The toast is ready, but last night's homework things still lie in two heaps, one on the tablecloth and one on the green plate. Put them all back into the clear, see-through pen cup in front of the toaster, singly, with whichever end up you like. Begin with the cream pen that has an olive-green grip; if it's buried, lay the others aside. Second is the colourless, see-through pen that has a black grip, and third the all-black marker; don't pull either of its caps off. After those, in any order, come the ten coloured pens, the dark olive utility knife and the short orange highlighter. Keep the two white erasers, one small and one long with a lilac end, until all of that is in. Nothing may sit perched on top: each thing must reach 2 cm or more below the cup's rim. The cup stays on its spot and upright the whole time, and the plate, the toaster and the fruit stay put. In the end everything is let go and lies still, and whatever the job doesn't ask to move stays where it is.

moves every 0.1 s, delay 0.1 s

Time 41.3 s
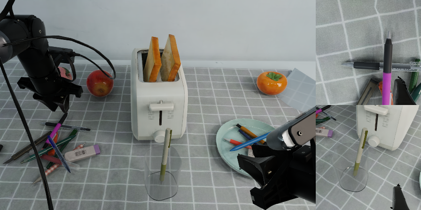C544 R539583311454555570583498556027 L443613367503599517598501481022

L493520509
L496518506
L497518506
L497515506
L498512507
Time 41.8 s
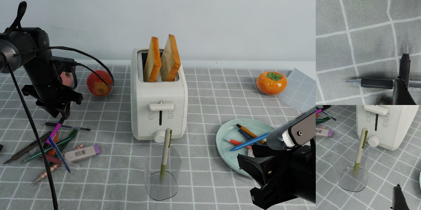C544 R539583311454555570583498556027 L442621369502599513598500480022

L498509507
L498509506
L498509506
L498511505
L498511504
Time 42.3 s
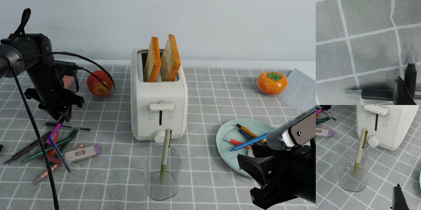C544 R539583311454555570583498556027 L442624370502599514598501480022

L498509503
L498506502
L498504501
L498504501
L498504501
L498504501
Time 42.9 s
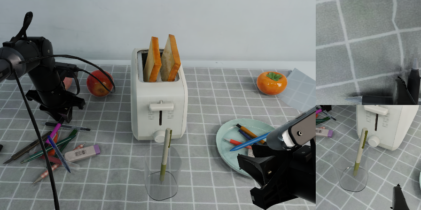C544 R539583311454555570583498556027 L442626371502599514598501480022

L499504500
L499503500
hold
hold
hold
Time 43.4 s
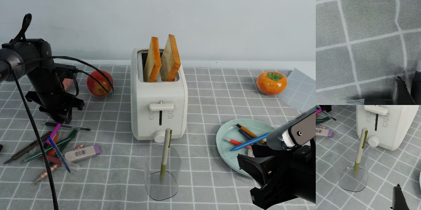C544 R539583311454555570583498556027 L441627371503599515598500480022

hold
L500500500500500500495
L500500500500500500495
L500500500500500500494
L500500500500500500494
L500500500500500500494
L500500500500500500495
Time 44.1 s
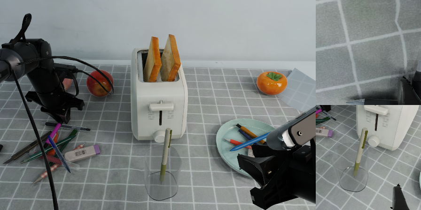C544 R539583311454555570583498556027 L441627371503599515598500480013

L500500500500500500495
L500500500500500500495
L500500500500500500495
L500500500500500500495
L495491501500500499507
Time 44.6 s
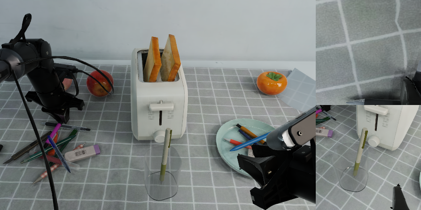C544 R539583311454555570583498556027 L441627371503599515598500480009

L489482502
L495470492501503500500
L504460481501506500500
L515468469501509500500
L522480462500512500500
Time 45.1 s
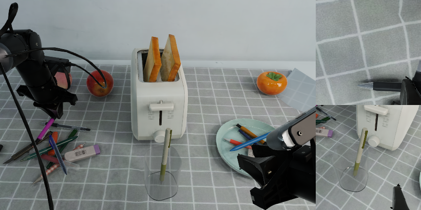C544 R539583311454555570583498556027 L439619368504599516597500478009

L526492460500513500500
L520496474501510500500
L519495475502510500500
L520493472503511500500
L523493466502513500500
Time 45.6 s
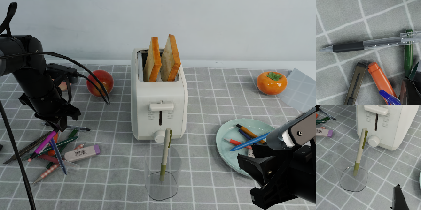C544 R539583311454555570583498556027 L446617354506599513593499464009

L519494476502510500500
L519495475502511500500
L520495471502512500500
L523495465502514500500
L518495475502511500500
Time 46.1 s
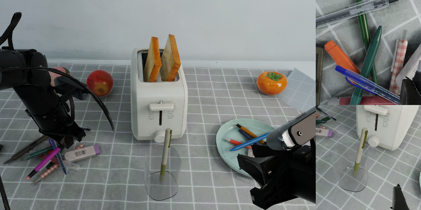C544 R539583311454555570583498556027 L454617341508599513586500449009

L518496474501512500500
L520497471501513500500
L523499465501516500500
L517498475502511499500
L513506483502508499500
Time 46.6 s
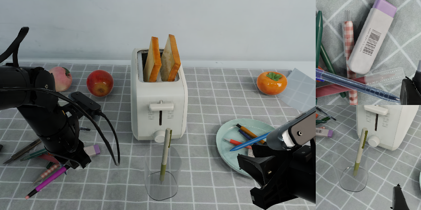C544 R539583311454555570583498556027 L461617329510599511576499435009

L510513488502506499500
L510517489501506500500
L509514490501506500500
L506513495501504500500
L504513497
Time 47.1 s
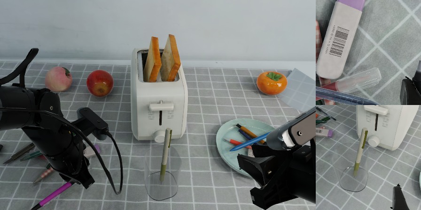C544 R539583311454555570583498556027 L464622324511599511571500429009

L503512499
L503511499
L503510499
L503510499
L503510498
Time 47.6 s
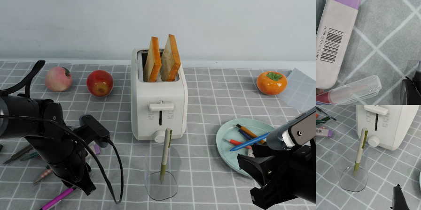C544 R539583311454555570583498556027 L464627323511599512570500429009

L503507498
L503504498
L503502499
L503502499
L502501499
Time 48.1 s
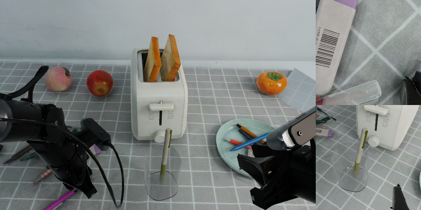C544 R539583311454555570583498556027 L465629323512599512570500428009

hold
hold
hold
L500500500500500500514
L500500500500500500514
L500500500500500500508
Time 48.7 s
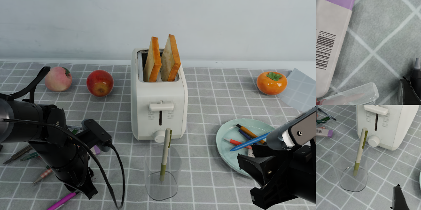C544 R539583311454555570583498556027 L465629323512599511569500428018

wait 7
L500487500
L500474500
L498459504499495499500
L495450508499490498500
L491461512499483498500
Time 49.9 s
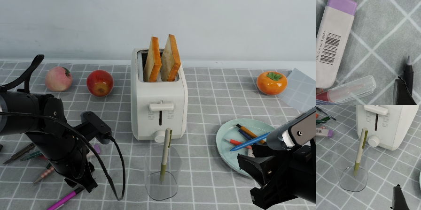C544 R539583311454555570583498556027 L466622324513599512570499429022

L487475515498478497500
L485487517497475497500
L485491519497475497500
L486495518497475497500
L486496517497475496500
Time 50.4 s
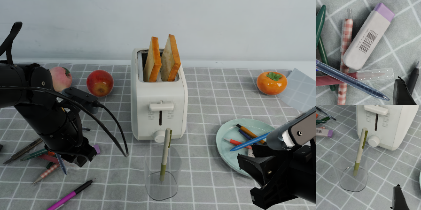C544 R539583311454555570583498556027 L462614330513598514588495452022

L486495517496474496500
L486495518496474496500
L487495519496474495500
L487495518497474495500
L487495518497474495500
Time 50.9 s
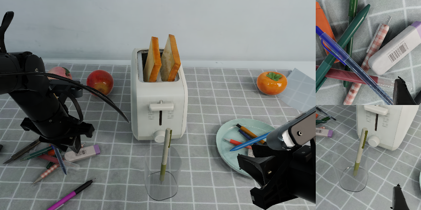C544 R539583311454555570583498556027 L457613338513598515598489484022

L487494518497474495500
L486494519496474495500
L486494519496474495500
L486495519496474495500
L486495518497474495500
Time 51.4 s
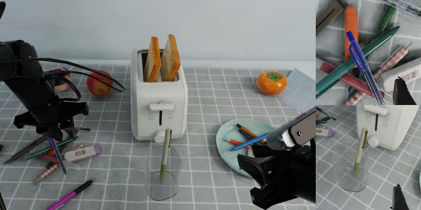C544 R539583311454555570583498556027 L453613345514598516597483518022

L486495518497474495500
L486494518497474494500
L486494519496474494500
L485494519496474494500
L485494518496475494500
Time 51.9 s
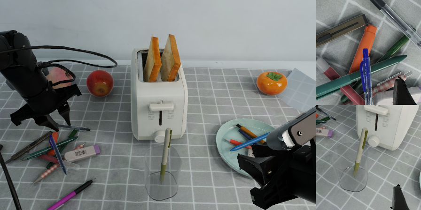C544 R539583311454555570583498556027 L448612353515597518584478550022

L485494518496475494500
L486494518496475494500
L486494518496474494500
L485494518496474494500
L485494518496475494500
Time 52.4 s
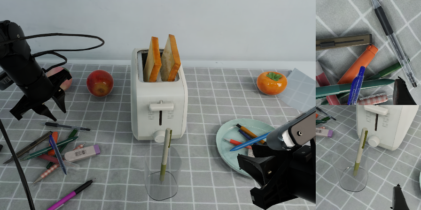C544 R539583311454555570583498556027 L443611361516597519560475576022

L488494512497482496500
L490495510497485497500
L491495509498486497500
L490495509498486497500
L490495507498487497500
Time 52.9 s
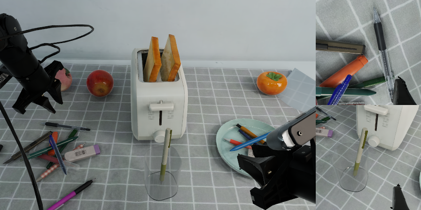C544 R539583311454555570583498556027 L440611367517597520540475588022

L491495506498489497500
L491495506498489497500
L491495506498489497500
L492495506498490498500
L494495503498493499500
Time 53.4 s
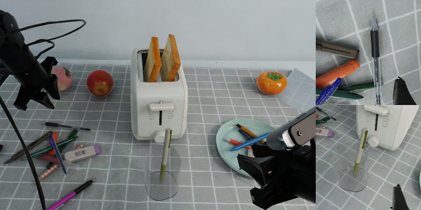C544 R539583311454555570583498556027 L438610370517596521526475593022

L495496500499496499500
L495496499
L495496499
L495496498
L496496498
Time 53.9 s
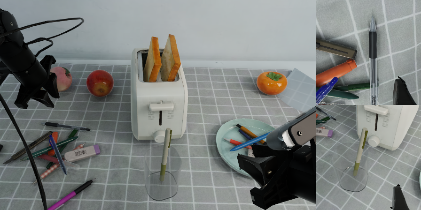C544 R539583311454555570583498556027 L438610371517596521523475594022

L496496499
L498496500
L499496500
L500497501
hold
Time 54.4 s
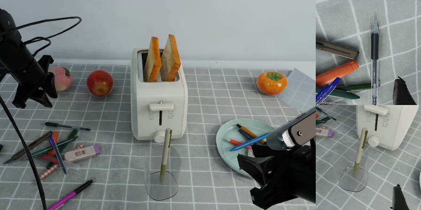C544 R539583311454555570583498556027 L437610370517596520521476595022

hold
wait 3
L498512494497500500500
L496523488493500501500
L496533488492500501500
L498536490492500500500
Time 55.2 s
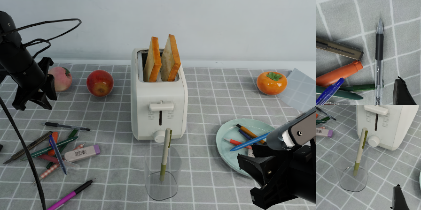C544 R539583311454555570583498556027 L436612369518597518521478595022

L499537493493500500500
L499531495495500501500
L499526499
L500522500
L501521501
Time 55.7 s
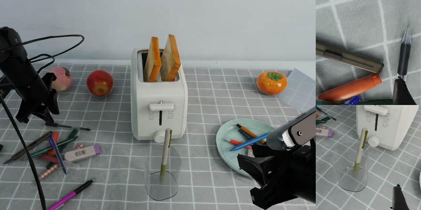C544 R539583311454555570583498556027 L436621367518598511520485597022

L501520500
L501519500
L501519500
L501519500
L502516500
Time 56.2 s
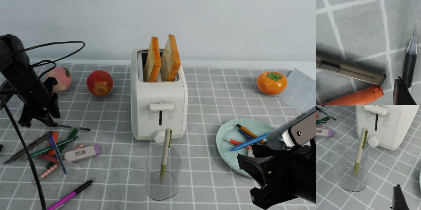C544 R539583311454555570583498556027 L436625367517598511520485597022

L502513499
L502511499
L502510499
L502510499
L502510499
L502509499
